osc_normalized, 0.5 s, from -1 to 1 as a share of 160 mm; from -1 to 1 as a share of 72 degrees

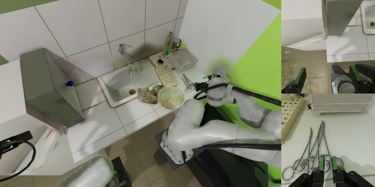R 266 -668 26, 81 -1 -58, -4 -100 -3, 18. L 203 360 487, 50 0 -86, 0 -100 0, 91. Camera -81 39 961, 45 -25 -86, -48 -88 0

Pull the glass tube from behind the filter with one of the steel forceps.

[-0.003, -0.001, -0.041, 0.001, 0.003, 0.003, 0.60, 0.000, 0.000, 0.000, 0.000, 0.000, 0.000, -1.00]
